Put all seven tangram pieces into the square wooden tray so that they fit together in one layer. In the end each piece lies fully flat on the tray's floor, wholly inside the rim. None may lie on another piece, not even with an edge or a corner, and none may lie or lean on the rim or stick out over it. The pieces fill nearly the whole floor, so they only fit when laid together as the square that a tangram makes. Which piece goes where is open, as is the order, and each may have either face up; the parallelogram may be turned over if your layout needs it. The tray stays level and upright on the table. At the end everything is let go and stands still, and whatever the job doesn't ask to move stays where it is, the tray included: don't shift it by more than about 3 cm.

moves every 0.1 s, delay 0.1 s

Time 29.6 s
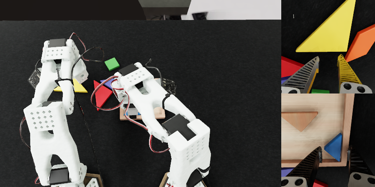C565 R497612286502600497506497400028 L458612312499599510433492573020

L498499500
L498500499
L498500499
L498500500
hold
hold
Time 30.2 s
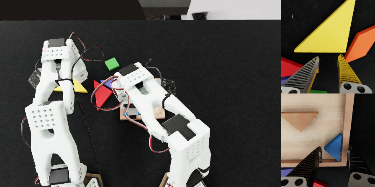C565 R497612286502600497506497400028 L458612312499599510432491572020

hold
hold
L499502498498499500500
L498504497497498499500
L498505500499499500500
L500506503502500500500
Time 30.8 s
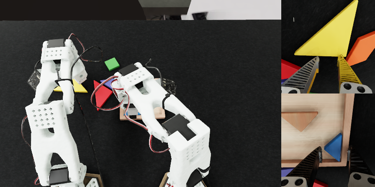C565 R497612286502600497506497400028 L457614311499600507430494571020

L500505502
L500502500
L495500497499502500500
L491499493498503500500
L491500491497502500500
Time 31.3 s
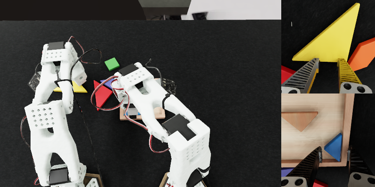C565 R497612286502600497506497400028 L456615310499600506430495571020

L493500492497502500500
L494500493497501500500
L496500495
L497500496498501500500
L496499495
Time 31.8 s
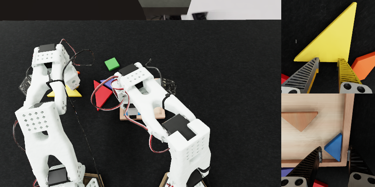C565 R497612286502600497506497400028 L453615307500600502430499571020

L494499496499501500500
L495500495498501500500
L497500498
hold
hold
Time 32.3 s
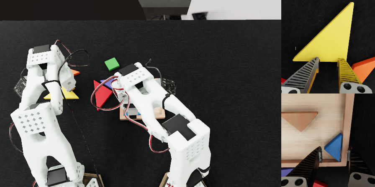C565 R497612286502600497506497400028 L451615305500600500430500571020

hold
hold
R497494500501509500486
R493488501503518501486
R490490500503528500477
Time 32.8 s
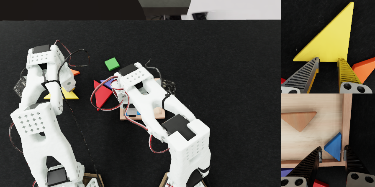C565 R497611285502600497499497400020 L451615305500600500431500572020

R488494500503535500484
R487499500503537501494
R486501501503537501500
R491505499501527500500
R496508497500517499500
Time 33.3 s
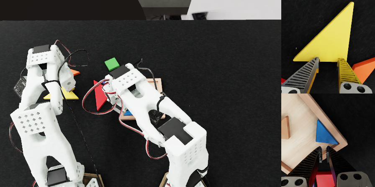C565 R491610285500600500441500419000 L451615305500600500431500572020

R499506497499509499500
R500502498
hold
hold
R502502500
R503504501500503500500
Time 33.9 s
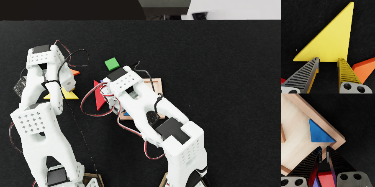C565 R490611285500600501433500426000 L451615305500600500431500572020

R503506501
R502507500
R501505500
R501503500
R503501499
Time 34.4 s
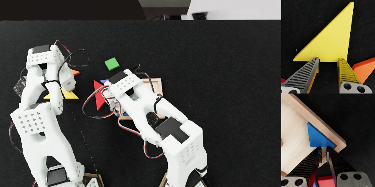C565 R490614285499600501433500426000 L451615305500600500431500572020

R506500497500500500500
R506498496
R503498498
R501499501
R498499502
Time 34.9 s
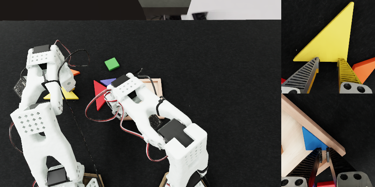C565 R491614283500600500433500426000 L451615305500600500431500572020

R496498502
R498498502
hold
hold
hold
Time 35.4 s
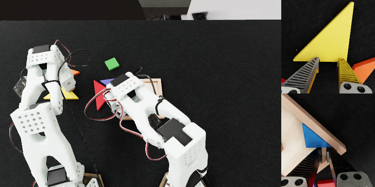C565 R491614284500600501433500426000 L451615305500600500431500572020

L503500501
L506499502
L505494503
L502490504502501500500
L496489506505489501489
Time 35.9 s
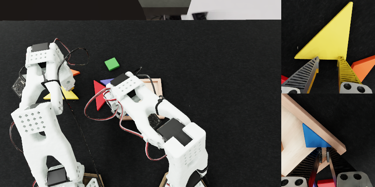C565 R491614284500600500433500426000 L451614305500600499431501572020

L491489507507476501489
L489490514512467501493
L489492518516462500500
L488496518517460498500
L489497517517460496500
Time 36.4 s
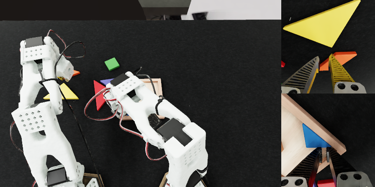C565 R491614284500600500432500426000 L447609311496599516404492527009

L490501516517461493500
L490503517517462492500
L493510511512472493500
L495514507508482495500
L499511501502491496500
